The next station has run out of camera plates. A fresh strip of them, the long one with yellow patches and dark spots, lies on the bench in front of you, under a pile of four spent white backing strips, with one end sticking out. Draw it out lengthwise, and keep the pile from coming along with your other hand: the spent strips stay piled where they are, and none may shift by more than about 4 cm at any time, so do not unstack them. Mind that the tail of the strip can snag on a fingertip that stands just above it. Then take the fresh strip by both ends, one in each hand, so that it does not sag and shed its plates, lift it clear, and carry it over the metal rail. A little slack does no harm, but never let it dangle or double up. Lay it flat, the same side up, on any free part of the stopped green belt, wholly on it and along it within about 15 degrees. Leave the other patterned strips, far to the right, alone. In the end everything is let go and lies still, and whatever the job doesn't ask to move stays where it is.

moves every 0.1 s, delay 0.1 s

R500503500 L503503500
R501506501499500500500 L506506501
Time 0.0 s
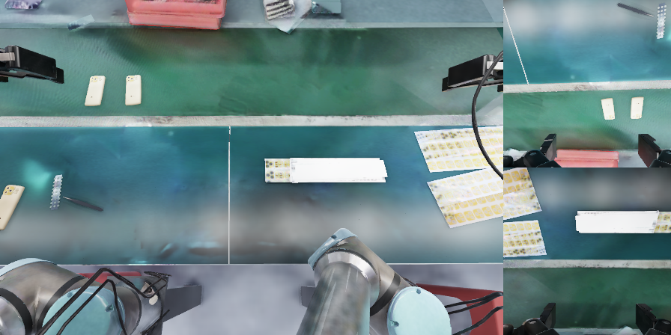C566 R592587325502589546400501502087 L410583330503587550400501505088

R502519502497500500492 L519517502497500500500
R503531504495500500492 L530527503496500500500
R504550506492500500481 L548544504493500500490
R505564508490500500481 L563558505490500501490
R506576509488500500468 L577571506488499501480
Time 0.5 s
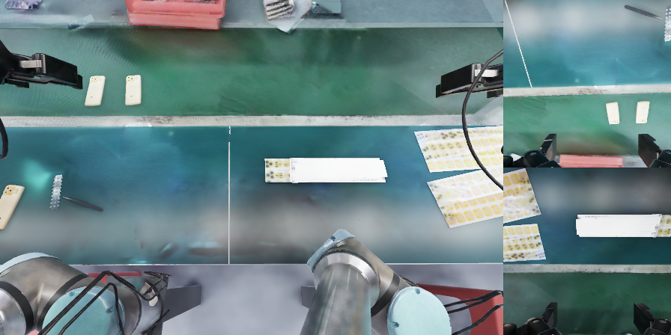C566 R593595326502591542400501502079 L419591331503589546400501504088

R506584510487500501473 L586579506487499501480
R506588511486500501461 L592584506487499501477
R506590511486500501466 L595587506486499501480
R506591511486500500460 L596589506486499501477
R506592511486500500467 L597589506486499501479
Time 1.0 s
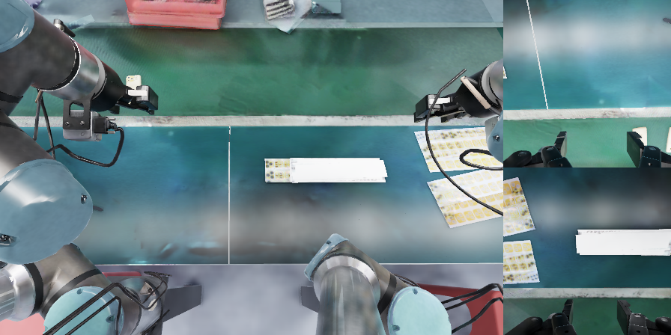C566 R595621330501596529400500502045 L445615333502594534400501503059

R506592510486500500462 L597590506486499501478
R506592510486500500473 L597590505486499501480
R506589510486500500473 L596589505486500501481
R506586509486499500481 L595588505486500501484
R505580509487499501486 L591585505486500500488
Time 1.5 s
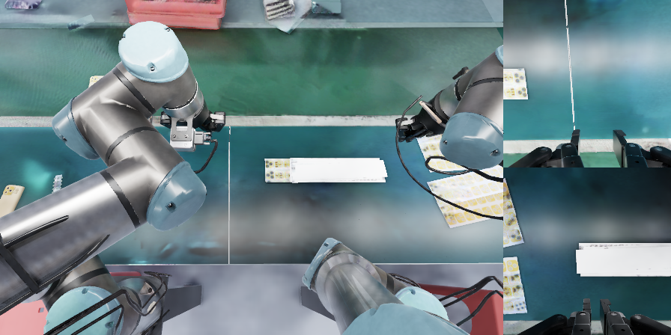C566 R597648333501599515400500502007 L474642335501598519400500502037

R505575508488499501493 L588581506487499500490
R504566507490500501495 L581574505488499500494
R504558506491500500500 L575568505489499500500
R503546505493500500500 L565559504491499500500
R502537504494500500500 L557552504492500500500
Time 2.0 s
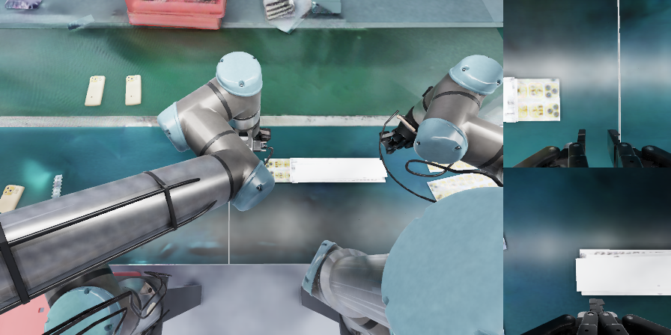C566 R599668335500600503400500502000 L499664337500600507400500502026

R501526502496500500500 L545541503494500500500
R501518502 L536533503495500500500
R501511501 L526523502496500500500
R500507500 L518515501
R500504500 L511509501
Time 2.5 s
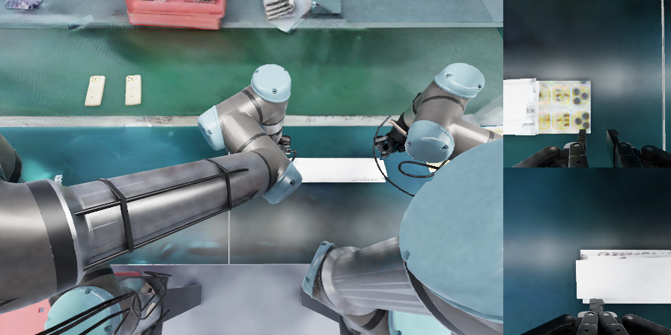C566 R599674336500600500400500502000 L510675338500600501400500501026

R500502500 L507505500
L504503500
L503501500
hold
hold
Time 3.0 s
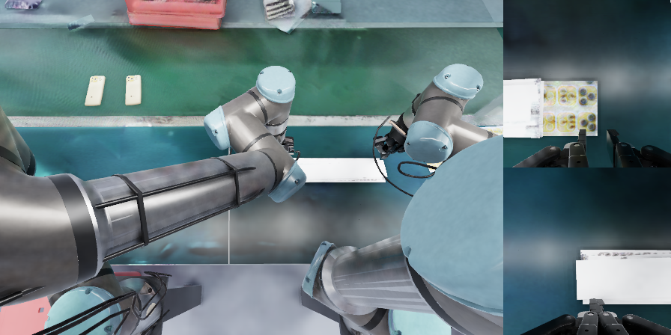C566 R599675336500600500400500502000 L512676338500600500400500501026

hold
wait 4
R499503495 L499504495
R499507490 L499507490
R499516483 L499517483
R499524477 L499525477
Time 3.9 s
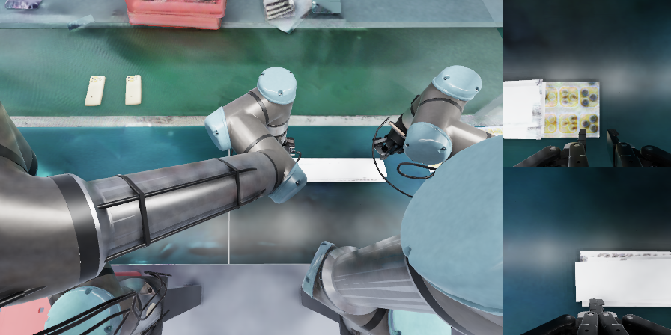C566 R599676335500600500400500502000 L512677336500600500400500501026

R500529480 L499529480
R500531485 L499532484
R500527491 L498528490
R500521495 L498522494
R500515497 L499515497500499501474
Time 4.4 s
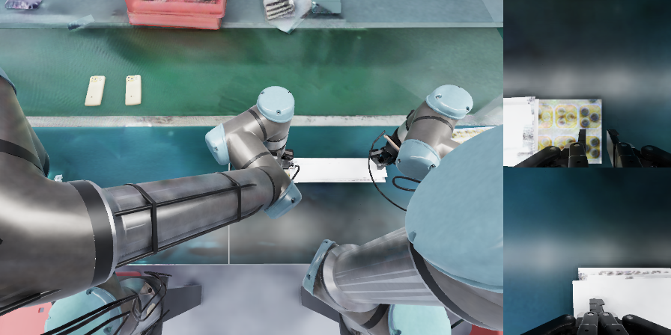C566 R599684330500600500400500502000 L512685332500600500400500501026

R500509498 L499509498500499501474
R500506499 L499506499500499501474
R500504499 L499504500
R500503499 L498502500500500500488
R500502499 L497501500500500500492
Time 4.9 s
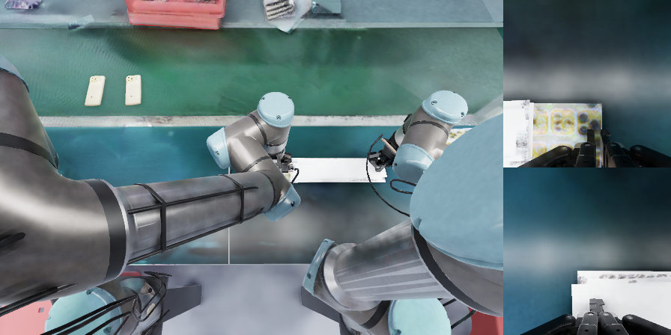C566 R599686330500600500400500502000 L512687331500600500400500501009

L493499500500500500492
L490499500500500500492
L486498500
L482499500
R500502499 L480499500
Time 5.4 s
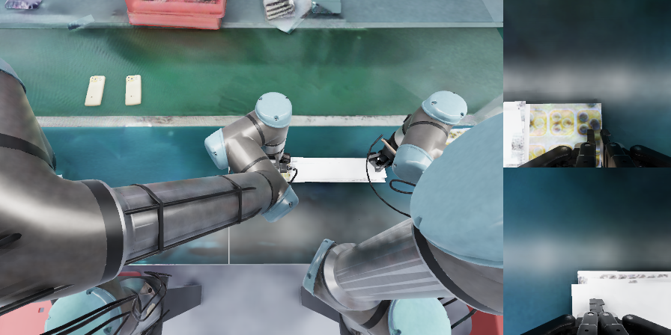C566 R599687330500600500400500502000 L511687331500600500400500501009

R500503499 L479500500
R500503499 L482500500
R500503499 L485500500
R500503498 L489500500
R500502498 L492500500
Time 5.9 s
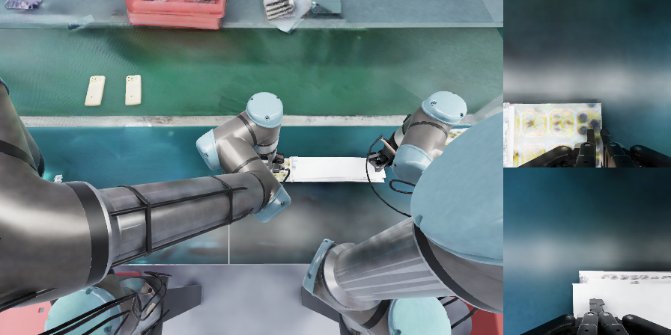C566 R599687330500600501400500502000 L506687331500600500400500501009

R500502498 L495500501
R500502498 L496500501
R500502498 L497499501
R500502498 L497499500
R500501498 L497499500
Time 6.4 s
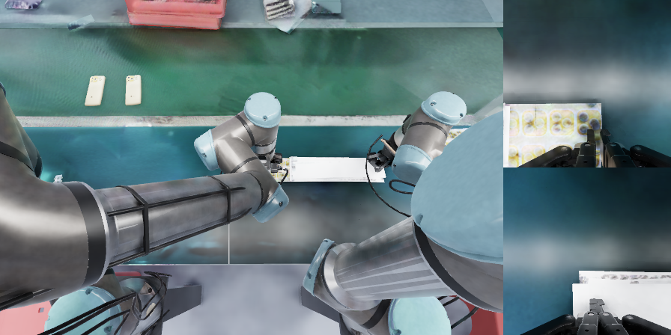C566 R599687330500600501400500502000 L505687331500600500400500501009

R500501498 L498499500
R500501498 L498500500
R500501498 L498500500
R500501498 L498500500
R500501498 L498500500
R500501498 L498500500
R500501498 L498500500
R500501498 L494500500
R500501498 L491500500
R500501498 L478500500
R500501498 L465500500
R500501498 L445500500
R500502498 L431499500
R500502499 L418499500
R500502499 L409499500
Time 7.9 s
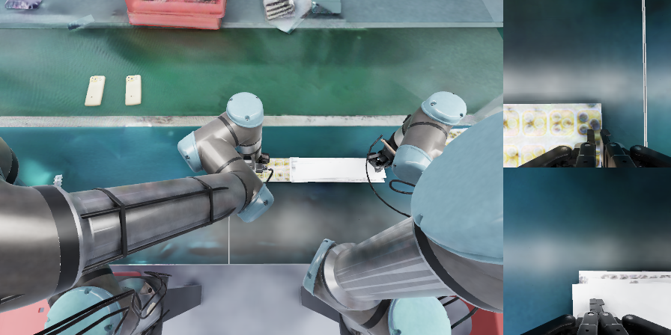C566 R599687330500600500400500502000 L491687331500600500400500501009

L404499500
L401499499
L400499499
L400499499
R500499499 L404499499
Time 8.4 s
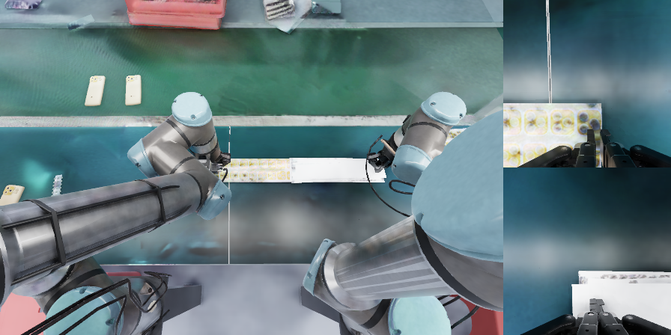C566 R599687330500600500400500502000 L465687332500600500400500501009

R500498499 L409499499
R499488499 L421499498
R499478499 L432499498
R489473500 L449499498
R479470503 L464499499
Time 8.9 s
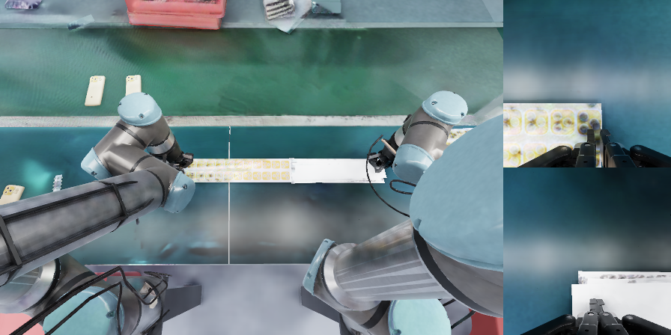C566 R598686329500600500400500502000 L440687332500600500400500501009

R451476504500499500514 L478499499
R427482506500499500506 L487499500
R401489508500499500512 L493499500
R382493509500500500512 L496499500
R370496509500500500512 L498499500
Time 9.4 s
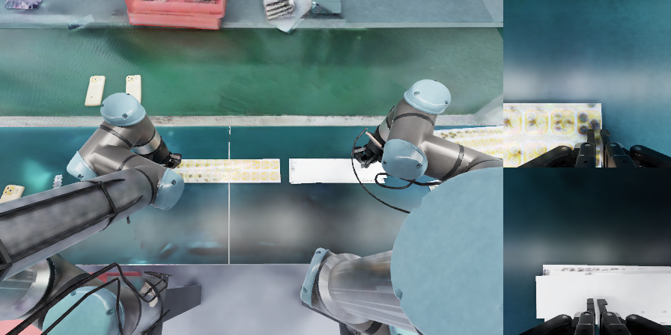C566 R579679331500600499400500501011 L433687332500600500400500501009

R363497509500500500508
R365498508500500500514
R369499507500500500511
R385499506500500500511
R401499505500500500507
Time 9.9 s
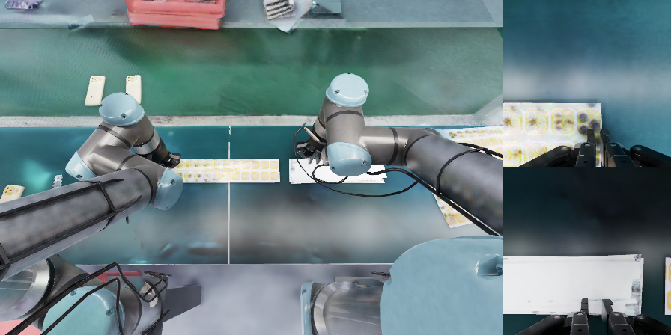C566 R540679335500600499400500501020 L432687332500600500400500501009

R426499503500500500506
R448499502
R468499501
R482499501
R490499501
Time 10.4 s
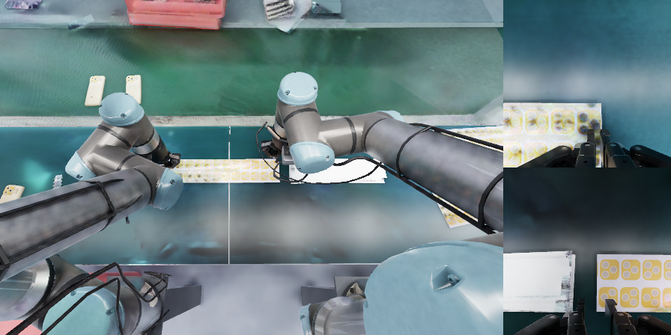C566 R522679336500600499400500501026 L432687332500600500400500501009

R495499501
R498499501
hold
hold
hold
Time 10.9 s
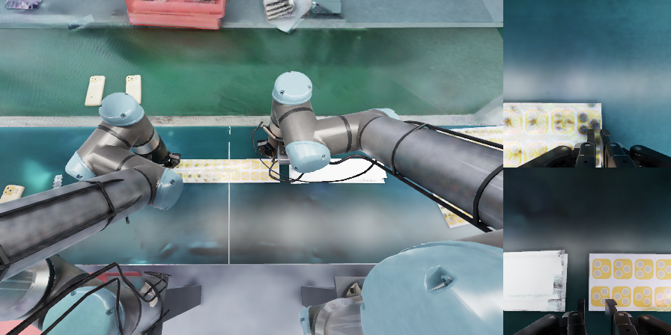C566 R520678336500600499400500501026 L432687332500600500400500501009

hold
R501503496
R501506491
R500513485
R499520480
R499523483
R499525487
R499522491
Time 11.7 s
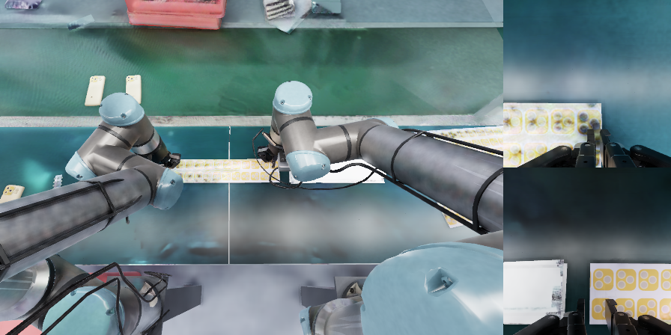C566 R520683332500600500400500501026 L432687332500600500400500501009

R499518494
R500512496500501500474
R500508498500501500474
R500505498500501500474
R500503499
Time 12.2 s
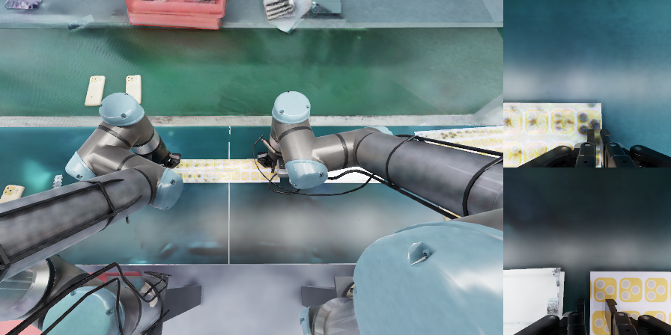C566 R520687331500600500400500502022 L432687332500600500400500501009

R500502499500500500482
R500502499500500500492
R500501499500500500492
R500501499500500500492
hold
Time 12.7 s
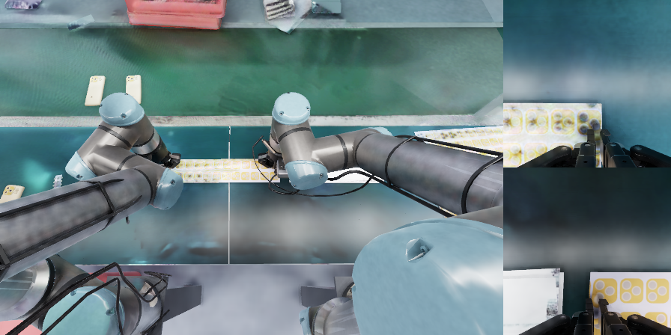C566 R520687331500600500400500502009 L432687332500600500400500501009

hold
R499497499 L500497500
R499493499 L501493500
R498480500 L501480501
R498467502 L502467502
R498452516 L502455514
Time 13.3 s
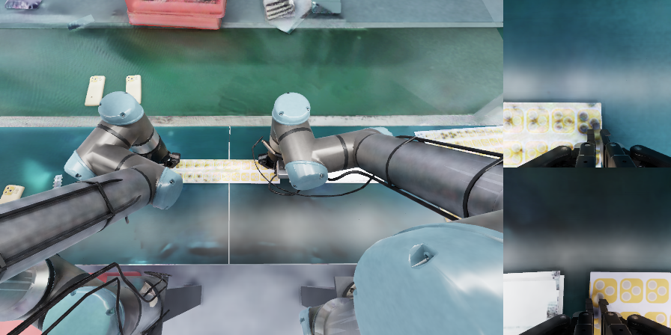C566 R520686330500600499400500502009 L432685332500600500400500501009

R498442527 L502446525
R499443552 L501447550
R499447574 L500451571
R500461597 L499463595
R500474614 L499476612
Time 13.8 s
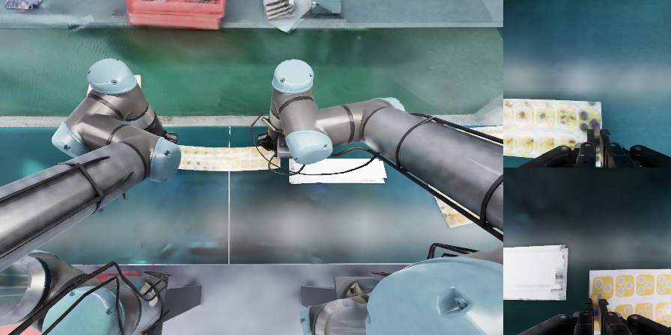C566 R519670343500600499400500502009 L433670345500600500400500501009

R500484626 L499486624
R501491633 L498494631
R501498632 L498501630
R501504629 L498507627
R501515613 L498518612
